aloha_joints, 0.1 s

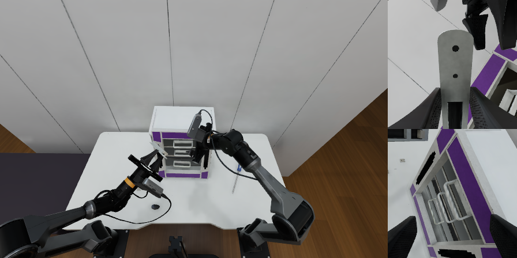R joints 34 80 -85 6 56 -39, 298 -58 363, 48 50 -72, 87 -37 32, 80. L joints -44 66 -19 -2 -58 58, 244 79 360, 73 -61 29, -20 -61 -77, 27. Camera -109 -36 935, 65 -4 -76, -2 -100 3
[-0.769, 1.158, -0.330, -0.037, -1.016, 1.005, 0.27, 0.595, 1.398, -1.489, 0.113, 0.975, -0.677, 0.81]

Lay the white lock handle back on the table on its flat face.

[-0.744, 1.137, -0.332, 0.144, -1.063, 1.075, 0.00, 0.519, 1.304, -1.439, 0.270, 0.992, -0.604, 0.80]
